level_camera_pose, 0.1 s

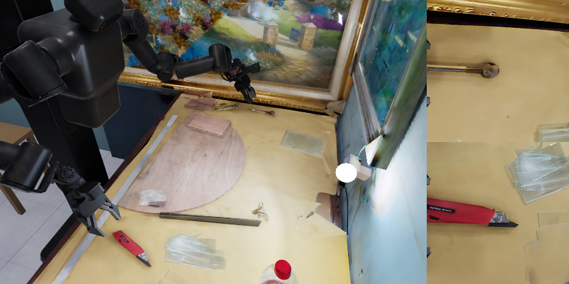R -316 756 512, 51 83 -23, -50 7 -86, 59. L 210 747 1287, 56 82 -11, -35 12 -93, 45. Camera 834, 1 63 78, 100 -1 0
R421689378551583477450507414059 L553687572556582489465512407045

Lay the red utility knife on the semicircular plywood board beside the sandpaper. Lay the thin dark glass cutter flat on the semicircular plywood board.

R424690377548584476448506415058 L556689572556582488464511407044
